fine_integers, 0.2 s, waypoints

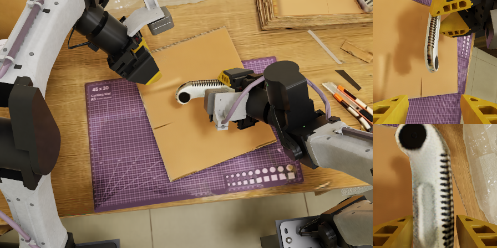R 306 -84 105, 60 59 -54, 74 -15 66, 37. L 333 49 186, -30 -59 -75, -83 -22 51, 47. Camera 3 5 868, 30 -1 -95, -11 -99 -3
30648,-8416,10462,18066,20093,14704,3724,33270,4877,18600,20218,-13330,998,4695

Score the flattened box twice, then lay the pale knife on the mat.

31552,-6766,12483,16626,20603,15530,0,33009,3348,16995,19953,-12034,435,4796
